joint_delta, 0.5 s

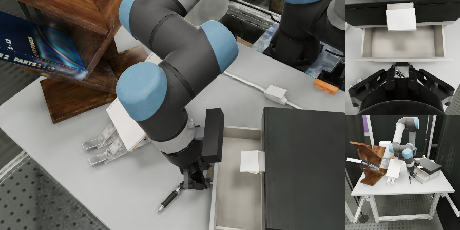R joints -192 -68 95 -102 -79 -134, 566 68 40, -21 24 -95, 85 52 -5, 33. Camera 839 263 675, -44 -43 -79, -63 77 -7

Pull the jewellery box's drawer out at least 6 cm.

R498499493509499499511
